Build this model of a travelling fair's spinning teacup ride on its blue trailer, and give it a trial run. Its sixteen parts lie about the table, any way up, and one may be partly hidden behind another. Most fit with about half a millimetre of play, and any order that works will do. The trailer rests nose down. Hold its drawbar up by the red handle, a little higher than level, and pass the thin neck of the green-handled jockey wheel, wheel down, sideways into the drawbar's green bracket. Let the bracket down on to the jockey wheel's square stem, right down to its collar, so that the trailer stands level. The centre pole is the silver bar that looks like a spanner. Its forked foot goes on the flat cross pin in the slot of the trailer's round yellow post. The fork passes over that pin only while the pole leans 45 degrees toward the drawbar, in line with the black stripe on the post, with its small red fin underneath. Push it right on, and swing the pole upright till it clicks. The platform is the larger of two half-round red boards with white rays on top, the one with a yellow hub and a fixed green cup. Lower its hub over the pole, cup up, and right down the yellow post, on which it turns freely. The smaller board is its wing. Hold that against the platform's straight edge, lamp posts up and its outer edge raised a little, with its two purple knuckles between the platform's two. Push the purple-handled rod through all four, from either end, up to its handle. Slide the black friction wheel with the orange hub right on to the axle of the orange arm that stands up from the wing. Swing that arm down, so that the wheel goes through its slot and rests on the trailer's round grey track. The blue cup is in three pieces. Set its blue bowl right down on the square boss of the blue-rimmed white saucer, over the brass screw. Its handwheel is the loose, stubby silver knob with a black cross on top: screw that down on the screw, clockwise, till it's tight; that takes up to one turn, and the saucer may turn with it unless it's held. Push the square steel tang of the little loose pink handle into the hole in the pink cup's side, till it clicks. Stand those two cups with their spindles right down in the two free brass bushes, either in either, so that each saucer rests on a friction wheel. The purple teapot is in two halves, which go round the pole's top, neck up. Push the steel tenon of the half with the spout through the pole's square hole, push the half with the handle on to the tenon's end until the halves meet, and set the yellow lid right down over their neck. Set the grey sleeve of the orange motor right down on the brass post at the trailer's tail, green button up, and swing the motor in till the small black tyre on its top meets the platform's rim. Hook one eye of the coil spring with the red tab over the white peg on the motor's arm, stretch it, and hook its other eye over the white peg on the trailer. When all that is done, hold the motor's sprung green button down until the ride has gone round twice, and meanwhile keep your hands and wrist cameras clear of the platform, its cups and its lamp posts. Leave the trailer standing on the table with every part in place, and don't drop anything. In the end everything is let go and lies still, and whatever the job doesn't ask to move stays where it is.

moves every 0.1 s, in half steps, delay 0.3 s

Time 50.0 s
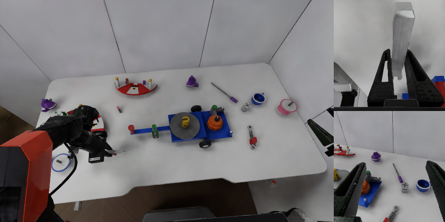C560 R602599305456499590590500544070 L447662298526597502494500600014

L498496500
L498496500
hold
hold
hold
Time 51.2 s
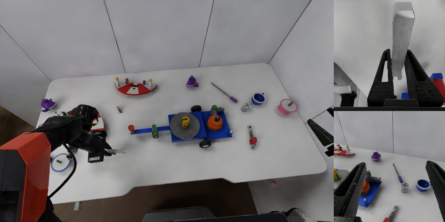C560 R602599305456499590590500544070 L447661298523597505495496600014

L598430489569536530490
L607430500569538528490
L615434511567540526490
L621444532560536525490
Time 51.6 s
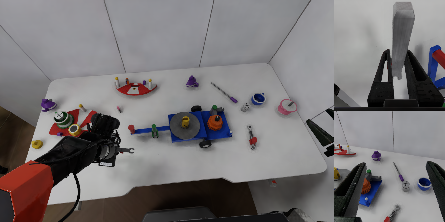C560 R602600306456500590590501544070 L457654299502593537513463592014

L623454546552532524490
L622466560548528524490
L619476564545524525490
L613486565541522525490
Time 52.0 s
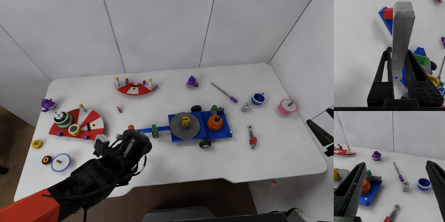C560 R602600305456500590590501544070 L475641305497567574540433563014

L609490565539520525490
L588508554532516520490
L574522543526512517490
L545532527515506514490
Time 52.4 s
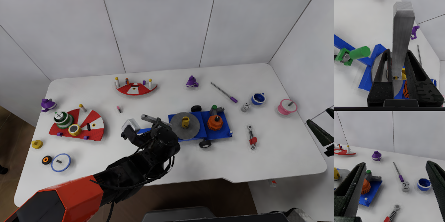C560 R602600305456500590590501544070 L495631318501538592561426530014

L530532516507504507490
L515524508
L506512503
L502508500
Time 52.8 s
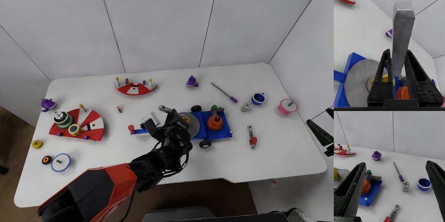C560 R602600305456500590590501544070 L507631325504522597569429513014

L502504500
hold
hold
hold
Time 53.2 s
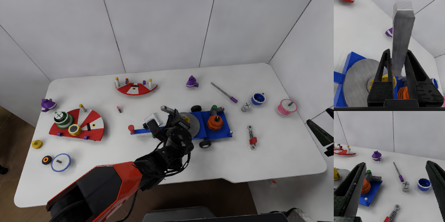C560 R602600305456500590590501544070 L508633326505522598570430512014

hold
hold
hold
hold
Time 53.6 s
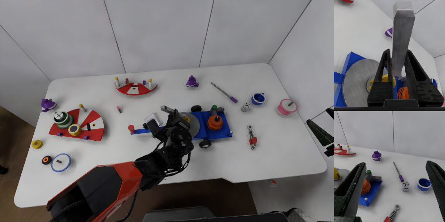C560 R602600305456500590590501544070 L508633326505521598570429512014

L504502500
L506502501500502500490
L506504499
L504504498
L502504500
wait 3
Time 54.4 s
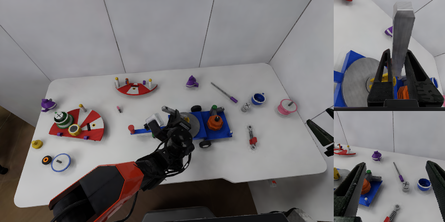C560 R602600305456500590590501544070 L508634326505521598570430512014

hold
L498504502498500500490
L494508501
L494512501
L496516502
L498514502
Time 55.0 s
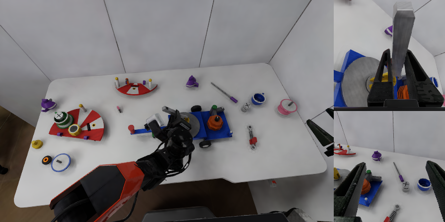C560 R602600305456500590590501544070 L509634326506522597570430511014

L498518500
L500520500
L500518500
L498518500
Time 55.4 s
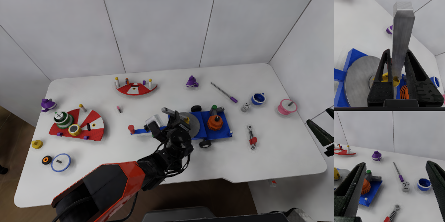C560 R602600305456500590590501544070 L508636326506522597570429512014

L496516500
L494522499
L492524501
L492530501494500503490
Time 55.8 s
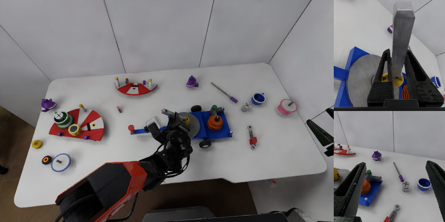C560 R602600305456500590590501544070 L508638326506521598569429511014

L494532501493500505490
L496524500
L496522500
L496520500
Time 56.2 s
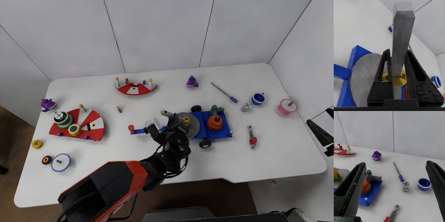C560 R602600305456500590590501544070 L508640326506521598569428511014

L496518500
L496518500
L496518500
L496516500
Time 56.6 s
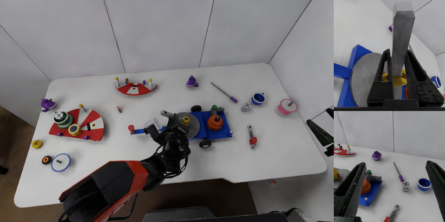C560 R602600305456500590590501544070 L508640326507521598568428511014

L496516500
L500500500500500500490
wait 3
L500498500
L500496500
L498502500
L498508500498498502490
L496514502496498504490
L496520500495498506490
L496518502495498506490
L496518502495500506490
L496518500495500506490
L496518502495498506490
L496518502495498506490
L496518502495500506490
L496518502
L496518502496500504490
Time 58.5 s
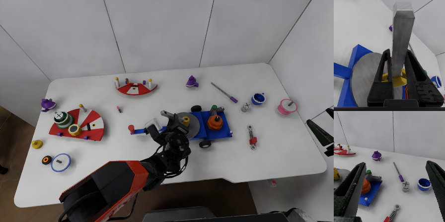C560 R602600305456500590590501544070 L508641326506521598568428511014

L500522500496500504490
L504526500495500506490
L508532499495500506490
L512538499493502505490
L512538499493504505490
L518544498491506507490
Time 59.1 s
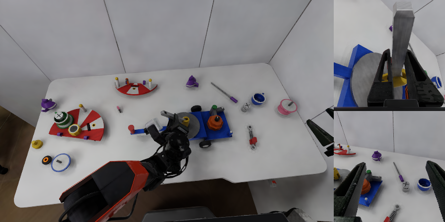C560 R602600305456500590590501544070 L508641326505521598568428512014

L523550495491508507490
L521550494489508507490
L523554495489510509490
L523558493487510511490
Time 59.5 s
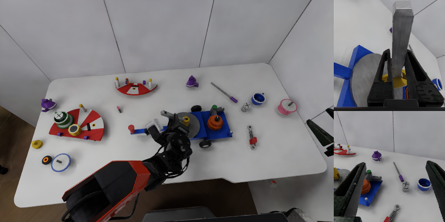C560 R602600305456500590590501544070 L508641326504520598568428512014

L525560493487510511490
L527564491487512511490
L529568489487514511490
L527566489487514511490
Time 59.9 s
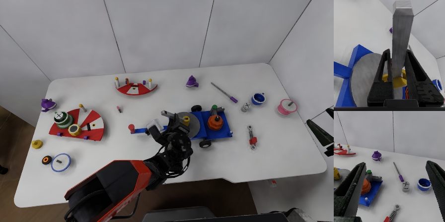C560 R602600305456500590590501544070 L508641326503520598568427512014

L525564489485512510490
L519550488489510511490
L519550488489510511490
L519550488489510511490
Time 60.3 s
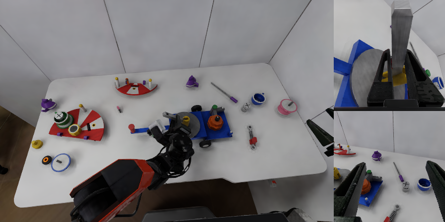C560 R602600305456500590590501544070 L510644327505521598568428512014

L519550488489510511490
L519550488489510511490
L519550488489510511490
L519550488489510511490
L513544489489510509490
L509540491489510509490
L507538491489510509490
L505534489489508509490
L501530490491506511490
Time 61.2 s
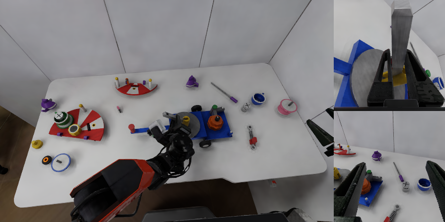C560 R602600305456500590590501544070 L510644327504521598568428512014

L499526492493504511490
L495522493495502511490
L493516495495502509490
L490512497495500509490
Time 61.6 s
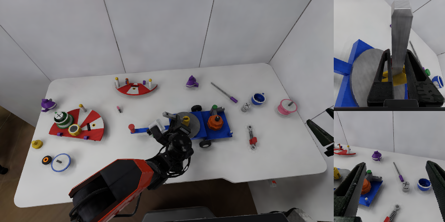C560 R602600305456500590590501544070 L510644327506521598568428512014

L488508497497498510490
L486504496499498510490
L486500498499496508490
L492494499
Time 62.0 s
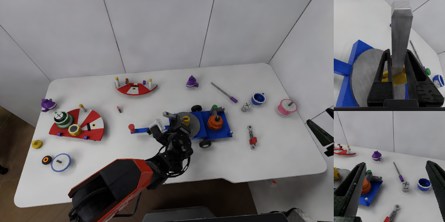C560 R602600305456500590590501544070 L510644327507521597569429511014

L496490500
L496490500
L496490500
L496490500
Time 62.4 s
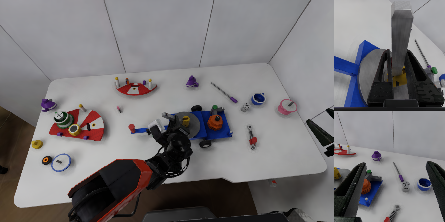C560 R602600305456500590590501544070 L508645326505523597572432512014

L496490502
L500490502
L500490500
L500490500
L502492500
L502492502
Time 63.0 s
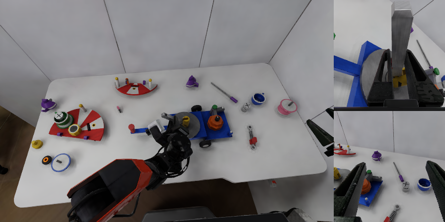C560 R602600305456500590590501544070 L508645326504523597573433513014

L502494502
L500496500
hold
L500496500
L500494500
L502494500
L500496500
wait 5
L506500501500502498490
L510496501502502496490
L514502500
L516512498500502500490
L514514500
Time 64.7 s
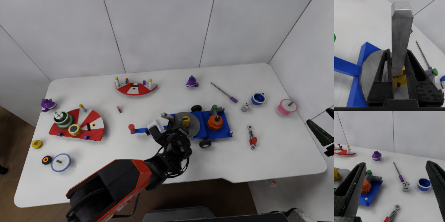C560 R602600305456500590590501544070 L508644326504523597573432513014

L516518498498504502490
L518524498496508502490
L521526496494508501490
L523532495494508503490
